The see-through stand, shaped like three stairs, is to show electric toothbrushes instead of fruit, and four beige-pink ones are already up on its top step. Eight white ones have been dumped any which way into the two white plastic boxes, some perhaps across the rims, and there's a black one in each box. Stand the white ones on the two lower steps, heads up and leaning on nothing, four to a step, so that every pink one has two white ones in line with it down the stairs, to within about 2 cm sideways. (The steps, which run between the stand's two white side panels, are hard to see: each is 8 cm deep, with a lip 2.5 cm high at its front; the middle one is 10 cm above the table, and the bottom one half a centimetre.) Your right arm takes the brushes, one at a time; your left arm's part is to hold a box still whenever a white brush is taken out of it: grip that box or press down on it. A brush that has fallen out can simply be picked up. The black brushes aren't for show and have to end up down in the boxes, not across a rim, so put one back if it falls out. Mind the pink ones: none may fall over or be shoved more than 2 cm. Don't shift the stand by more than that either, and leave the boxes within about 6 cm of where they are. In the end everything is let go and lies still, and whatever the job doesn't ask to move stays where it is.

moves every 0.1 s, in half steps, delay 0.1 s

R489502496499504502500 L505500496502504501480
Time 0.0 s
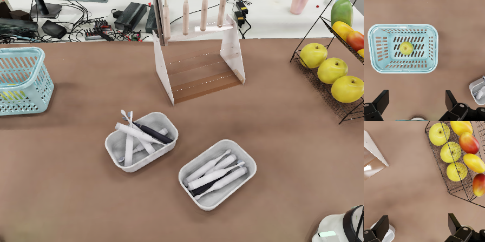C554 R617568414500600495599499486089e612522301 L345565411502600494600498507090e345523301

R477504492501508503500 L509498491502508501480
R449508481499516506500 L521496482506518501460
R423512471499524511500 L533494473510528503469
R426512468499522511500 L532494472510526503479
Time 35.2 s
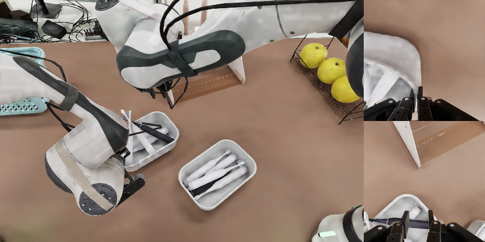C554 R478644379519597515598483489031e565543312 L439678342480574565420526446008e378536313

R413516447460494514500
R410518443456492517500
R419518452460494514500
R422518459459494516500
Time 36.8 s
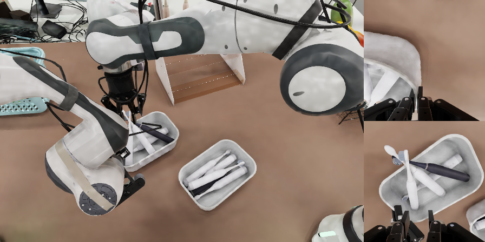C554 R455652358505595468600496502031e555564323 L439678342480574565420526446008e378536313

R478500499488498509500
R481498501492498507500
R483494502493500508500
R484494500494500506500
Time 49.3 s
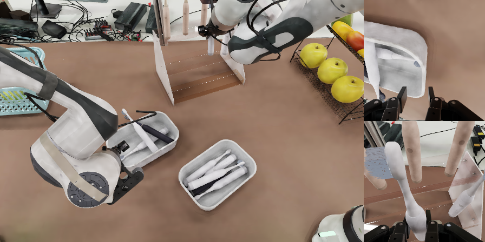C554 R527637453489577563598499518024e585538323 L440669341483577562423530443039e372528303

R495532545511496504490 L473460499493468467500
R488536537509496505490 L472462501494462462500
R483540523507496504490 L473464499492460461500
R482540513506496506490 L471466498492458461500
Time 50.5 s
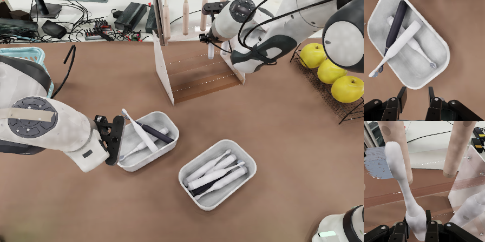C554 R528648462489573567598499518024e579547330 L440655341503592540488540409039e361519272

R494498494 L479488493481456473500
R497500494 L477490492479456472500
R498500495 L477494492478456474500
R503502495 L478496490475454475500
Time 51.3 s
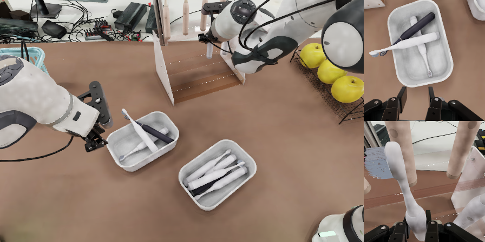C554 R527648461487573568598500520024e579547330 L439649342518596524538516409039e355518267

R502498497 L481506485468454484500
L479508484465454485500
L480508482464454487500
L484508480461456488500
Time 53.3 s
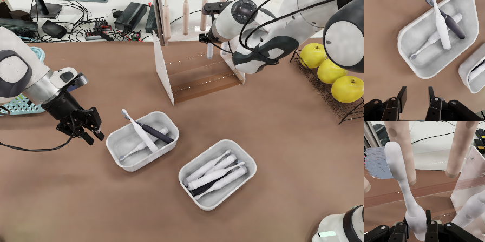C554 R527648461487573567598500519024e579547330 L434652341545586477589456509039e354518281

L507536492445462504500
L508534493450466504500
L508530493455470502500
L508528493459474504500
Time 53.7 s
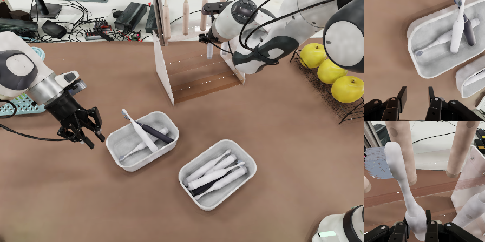C554 R527648461486573567598500519024e579547330 L433655341549581468586461533039e357520288

L508526493460474505500
L508522493464478503500
L507520492469482503500
L507516492471484502500
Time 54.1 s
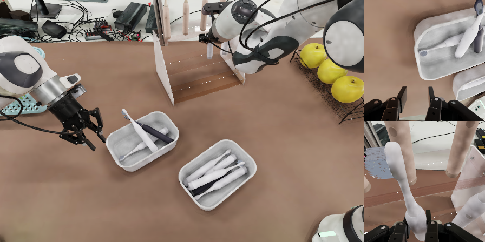C554 R527648461486573567598500520024e579547330 L433659341551578463583468546039e359521293

L507512492477488501500
L508508490481490501500
L506506490484494500500
L506504490487494499500
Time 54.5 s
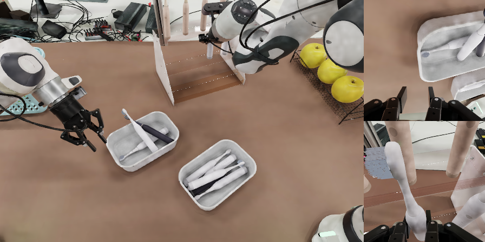C554 R527648461486573567598500520024e579547330 L434660342551576461581471550039e360522296

L506502490487494499500
L504504493489496499500
L503504495493498501500
L504502497
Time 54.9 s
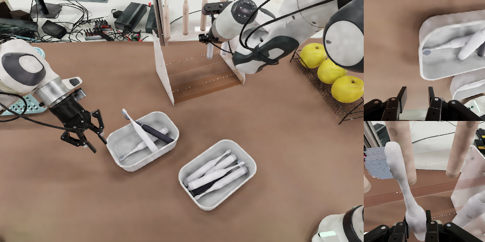C554 R527648461486573567598500520024e579547330 L434660341552574458580473554039e360523297

hold
hold
hold
hold
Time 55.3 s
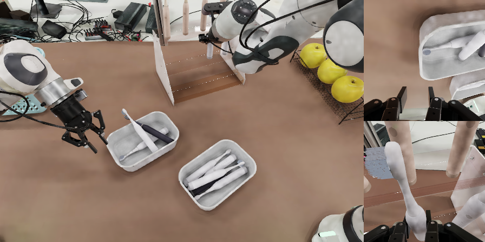C554 R527648461486573567598500520024e579547330 L435660340552574457580474554039e360523298

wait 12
L497500498
L497502498
L497502498
L497502498
R500500500503500504490 L497502498
R501500498505500507490 L497502498
R504500497508500511490 L497502498
R503502495508500514490
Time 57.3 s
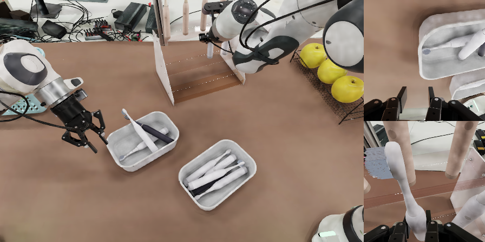C554 R527647461486572568598500519024e579547330 L435660340552574458580474554039e360523298

R500512491507500513490
R497518489504500509490
R494520490501498507490
R491520491501498507490
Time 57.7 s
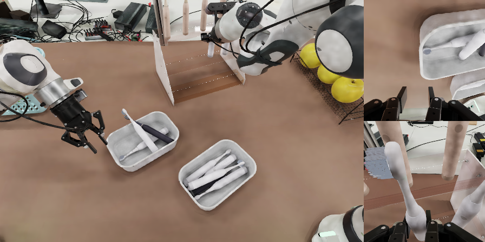C554 R528647461484569570598503519024e576548329 L434660340552574457580474554039e360523298

R493518492501498507490
R495518493502498505490
R497518494
R495518493
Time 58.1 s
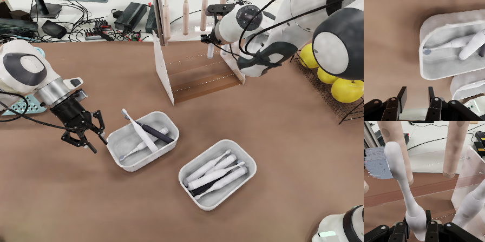C554 R528648461484569570598503519024e575548329 L434660340552574458580474554039e360523298

R492518493
R492518493
R500500500500500500490
hold
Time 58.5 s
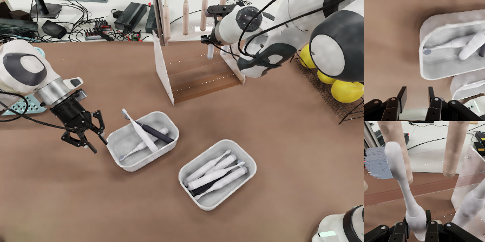C554 R528649461484569570598503520024e574549329 L434660340552574458580474554039e360523298

hold
hold
R500500500500500500530 L503510504
R500500500500500500530 L503520506
R500500500500500500530 L509544512
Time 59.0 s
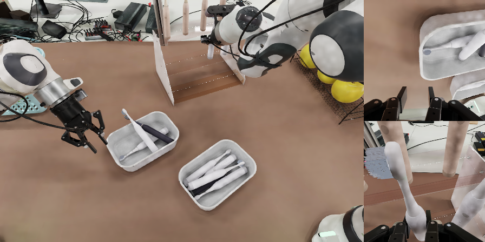C554 R528649461484569570598503519028e574549329 L434660340552574458580474554039e360523298

R500500500500500500521 L515566518
R501498494499500502512 L521578521
R502494488 L528580525
R507486472 L534574526497498494500
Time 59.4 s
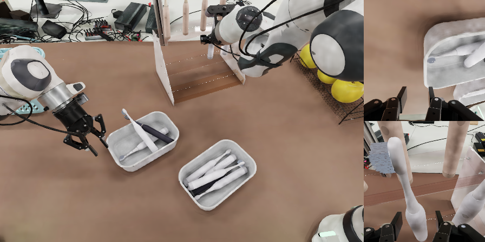C554 R528648461484569570598503520054e575549329 L433667341550576458581476553039e363525302

R508478456 L535566524498498492500
R514470430498500499500 L532550520499498493500
R518464407497498498500 L529538518499498493500
R515472415 L527524517499498493500
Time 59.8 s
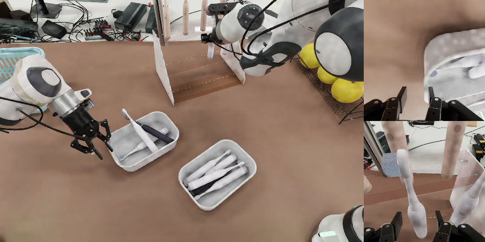C554 R529645458484569571598502520054e575546326 L435675342550576457581476553039e366529309

R511476403491496500500 L523516515499496493500
R510482396489494499500 L522512514499496493500
R511484394489494496500 L520510513499496493500
R503486387486492492491 L518510512499498493461
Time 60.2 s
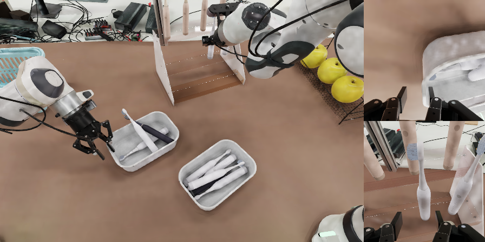C554 R529641448483571569598501522054e577539318 L436677343550575457581476553039e367530311

R496488383485490489491 L518510512499498493461
R488490379484488489493 L515510511500498496464
R492494404487488490500 L510508506499498497474
R488498406486488492488 L505504503498500499484
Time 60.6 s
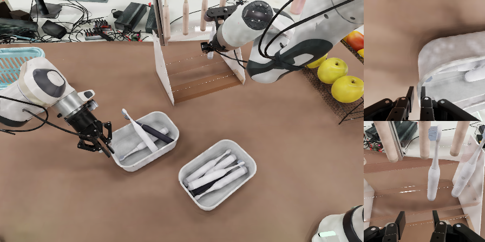C554 R526639434484575564597498526044e582532311 L438677344552574458580474554012e368531312

R485502407486488492488 L500502500500500500493
R479506401484488491490 L500502500500500500493
R484506418486492492500 L500502500500500500493
R480506418487492495494
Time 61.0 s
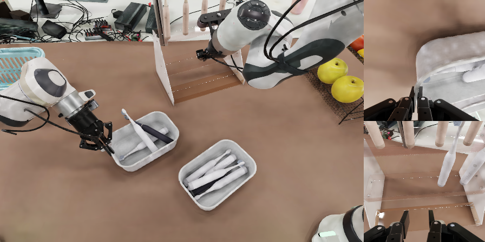C554 R521639422484579559595496531032e587528306 L438677344553574458580474554008e368532313

R478508417487490495494
R470512410485490494495
R478512424487492495500
R474512424487492495500
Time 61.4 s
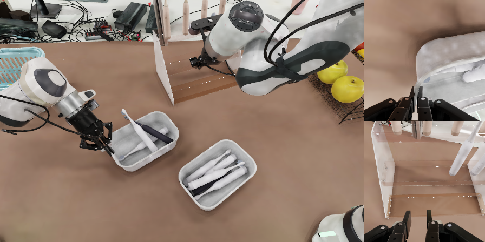C554 R516639411484583554593494536026e589526303 L438677344553574458580474554008e368532313

R470514422487492495500
R464516413485490494500
R470514426487492495500
R468516425487492495500
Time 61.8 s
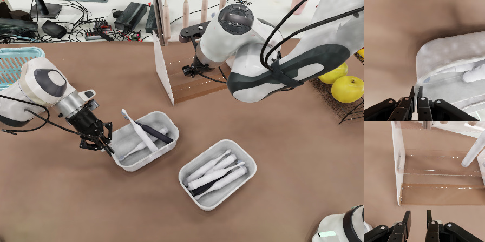C554 R509641401485586549591493540026e589525300 L438677344553574458580474554008e368532313

R465518423487490495500
R459520418485490494500
R468518430487492495500
R466518430487492495500
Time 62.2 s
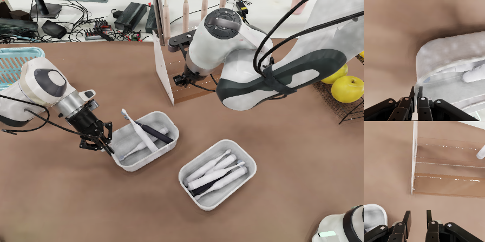C554 R502642391485589544589493545026e588525298 L438677344553574458580474554008e368532313

R461518430486490497500
R454520426486490497500
R461516442489492496500
R457520442489492496500
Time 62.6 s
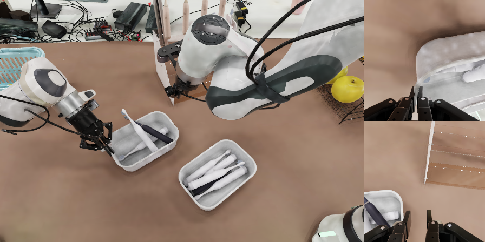C554 R496644381485591538587493549026e587524297 L438677344553574458580474554008e368532313

R452522441487490495500
R443528434484488496500
R451526448486490497500
R449534448486490497500
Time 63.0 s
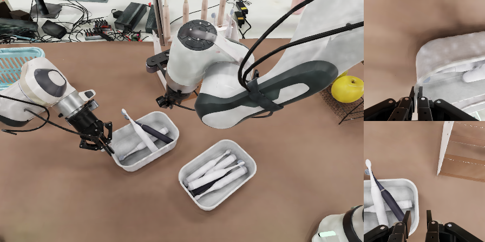C554 R490645371486593533584494554026e585525295 L438677344553574458580474554008e368532313

R445538446484488496500
R441542442482488495500
R447538452484490496500
R452538459486490497500
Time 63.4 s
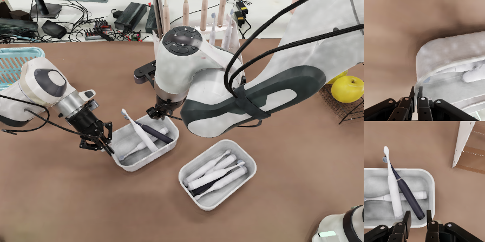C554 R483648361486595527581495559026e582526295 L438677344553574458580474554008e368532313

R458536468488490498500
R464536471488492498500
R468534475489492496500
R471530479490494497500
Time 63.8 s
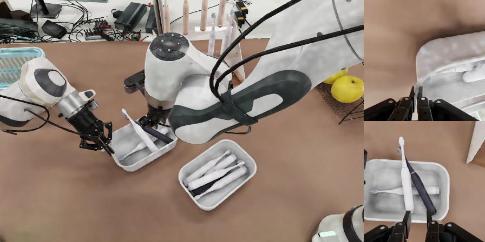C554 R478651355487597522577497563026e579527296 L438677344553574458580474554008e368532313

R475526484489496499500
R476526486491496500500
R479526488491496500500
R480526487491496500500
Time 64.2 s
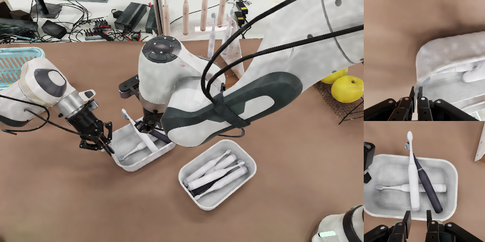C554 R476653352487597519575497566026e577529297 L438677344553574458580474554008e368532313

R480526487489496499500
R484524491491498500500
R486522497493500501500
R490520501493500501500
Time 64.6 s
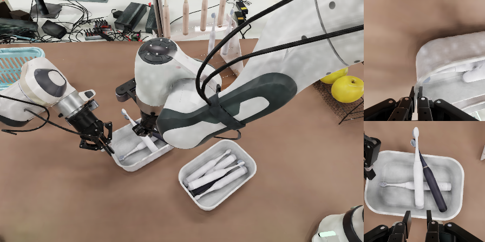C554 R474654350488598516574498567026e576529297 L438677344553574458580474554008e368532313

R492518502
R492518502
R492516502
R493516505
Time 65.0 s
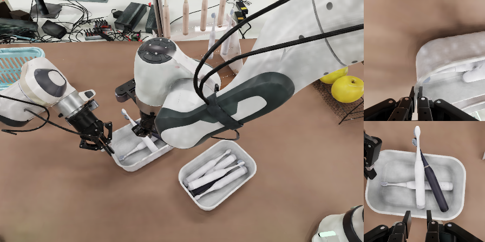C554 R474655350488598515574499567026e575530297 L438677344553574458580474554008e368532313

R494512506
R499506506
R500500504
hold
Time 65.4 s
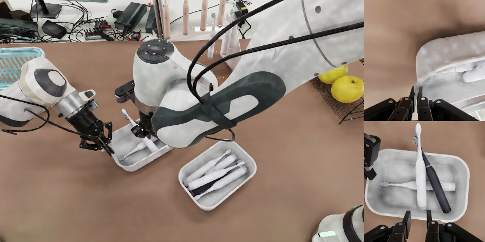C554 R473657350488598513574500567026e574531298 L438677344553574458580474554008e368532313

hold
hold
hold
hold
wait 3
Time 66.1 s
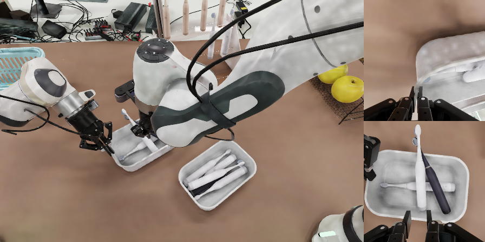C554 R473657351488598513574500567026e574531299 L438677344553574458580474554008e368532313

hold
hold
hold
hold
hold
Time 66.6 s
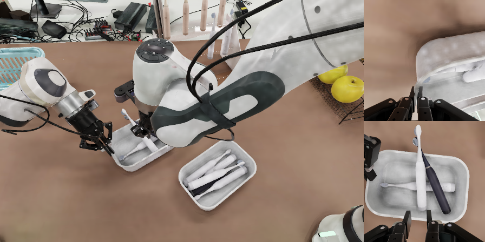C554 R473656351487598513574500567026e574531298 L438677344553574458580474554008e368532313

hold
R504502497
R504502497
R504502497
R497512505501500498505
R490520510
R477542521500500500506
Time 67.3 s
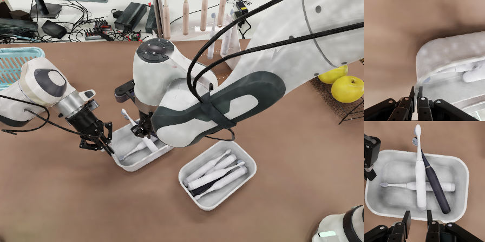C554 R473656351488598513574500567029e573531299 L438677344553574458580474554008e368532313

R464566532
R454578541
R445582545
R447576541
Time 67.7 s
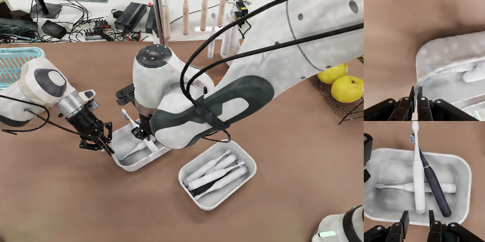C554 R472663352489599513575500567033e570534301 L438677344553574458580474554008e368532313

R453568535
R460562530
R464558528
R468556525
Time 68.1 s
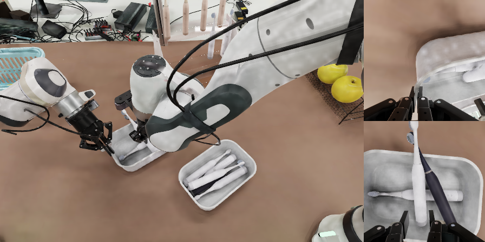C554 R469671355489599512575500566033e564539304 L438677344553574458580474554008e368532313

R469556526
R470552525503496502500
R471548523504496500500
R471542523503496502500
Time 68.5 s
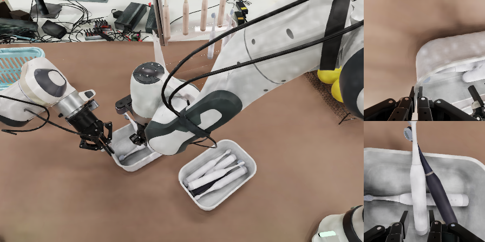C554 R468677356489599512575501566033e561543306 L438677344553574458580474554008e368532313

R472538521505496503500
R475532520505496503500
R478528520505496503500
R478526520
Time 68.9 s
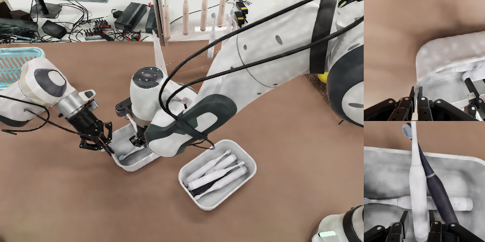C554 R467681357489599512575500567033e560545307 L438677344553574458580474554008e368532313

R477524517
R477522517
R478520515
R480518516
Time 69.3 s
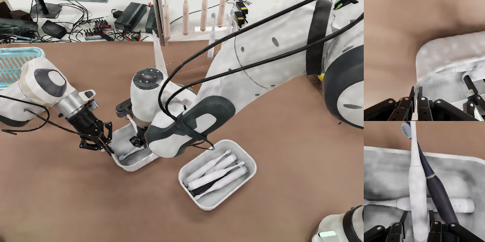C554 R467682357489599512574500567033e559546308 L438677344553574458580474554008e368532313

R480516516
R480516516
R480516516
R482516513502498501467
R488512509502500501467
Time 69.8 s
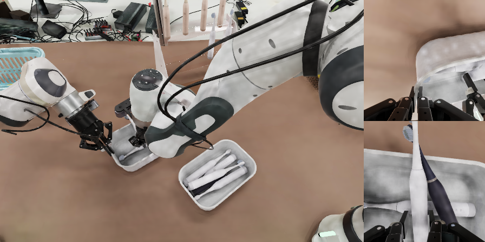C554 R466683358488598513574500568032e558547308 L438677344553574458580474554008e368532313

R493506505500502500469
R497504501500502500475
R500504500500502500476
R501504498500502500476
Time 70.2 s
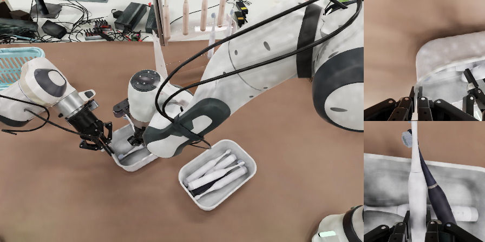C554 R464683359488598514573500568024e557548309 L438677344553574458580474554008e368532313

R501504498
R501504498
R503504499
R503504499
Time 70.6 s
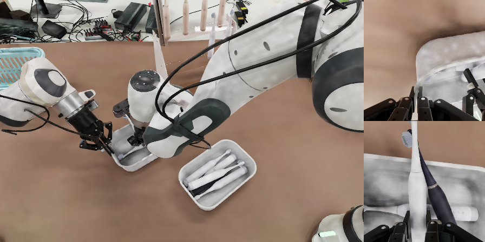C554 R464684359488598514574500568024e557548309 L438677344553574458580474554008e368532313

R503496499
R504488497
R504470497
R504452497
R504420497
R506392497
R511368492
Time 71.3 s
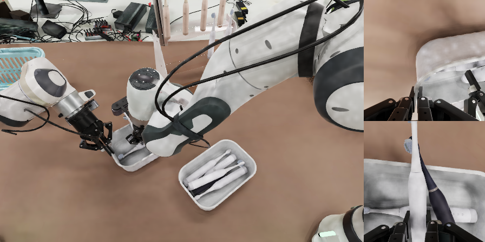C554 R463680360487598515574500567024e558547308 L438677344553574458580474554008e368532313

R516358488
R519376483496500495490
R522400480495500497490
R522436480493498496490
